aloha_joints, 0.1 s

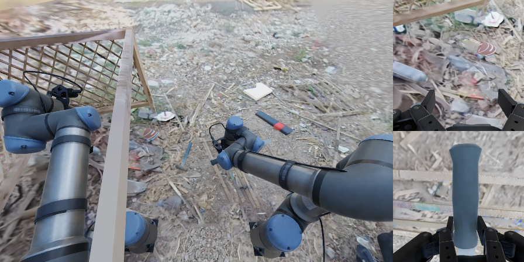R joints -50 -89 -126 -55 90 -74, 399 -140 96, -1 0 -100, 92 40 -1, 35. L joints 109 -114 107 -111 -99 16, 372 532 416, 49 0 -87, 1 -100 1, 87. Camera -102 22 920, 65 3 -76, 3 -100 -1
[1.911, -1.987, 1.867, -1.935, -1.732, 0.271, 1.00, -0.869, -1.555, -2.206, -0.961, 1.577, -1.292, 0.40]

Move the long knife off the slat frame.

[1.911, -1.987, 1.867, -1.935, -1.732, 0.271, 1.00, -0.875, -1.591, -2.158, -0.968, 1.577, -1.299, 0.00]
